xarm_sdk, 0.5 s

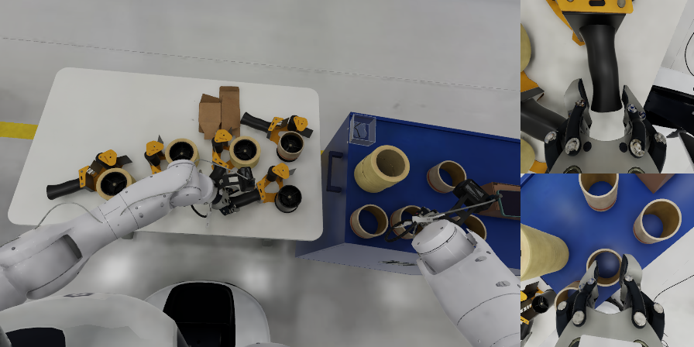R 277 -699 255, 40 -49 -78, -78 -63 0, 36. L 375 -201 39, -1 -52 -85, -97 -21 14, 54. Camera 154 -205 934, 34 -8 -94, -3 -100 8
right.set_servo_cartesian([277.0, -698.7, 254.6, 180.0, -39.1, -50.9])
right.set_gripper_position(262)
left.set_servo_cartesian([375.2, -201.1, 38.7, 170.9, -30.3, -73.1])
left.set_gripper_position(397)

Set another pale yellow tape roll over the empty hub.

right.set_servo_cartesian([355.3, -660.7, 297.7, 182.6, -42.4, -50.2])
left.set_servo_cartesian([375.1, -201.2, 38.7, 170.9, -30.3, -73.1])
left.set_gripper_position(96)
